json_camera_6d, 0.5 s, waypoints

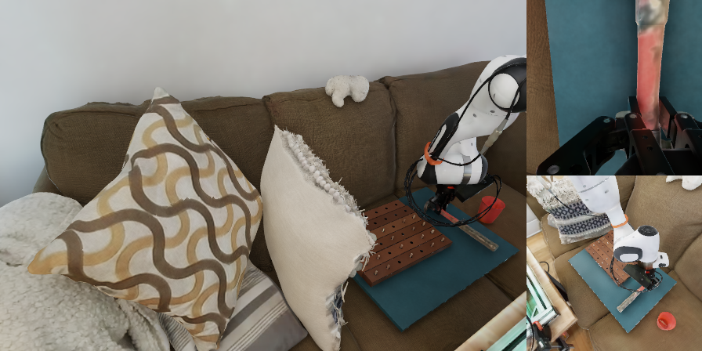R 659 127 1224, 14 77 63, -86 41 -30, 24. Camera 880, 5 -80 -60
{"arm": {"position": [0.659, 0.127, 1.224], "rotation": [0.485, 0.498, -0.719, -0.863, 0.406, -0.301], "gripper": 0.024}}

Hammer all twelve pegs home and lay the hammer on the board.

{"arm": {"position": [0.654, 0.127, 1.235], "rotation": [0.499, 0.516, -0.697, -0.854, 0.429, -0.294], "gripper": 0.000}}
